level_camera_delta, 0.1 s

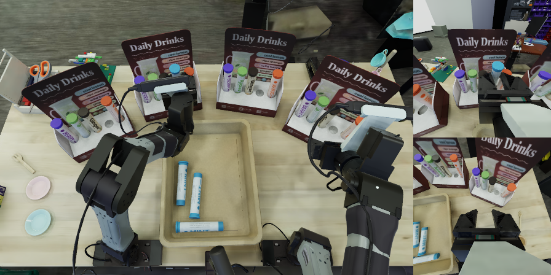R 328 658 285, 10 71 70, 99 0 -13, 49. L -109 671 541, -17 11 98, 99 0 17, 26. Camera 844, -1 90 43, 100 2 0

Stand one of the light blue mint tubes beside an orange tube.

R500500500500500500501 L499507505500501502484
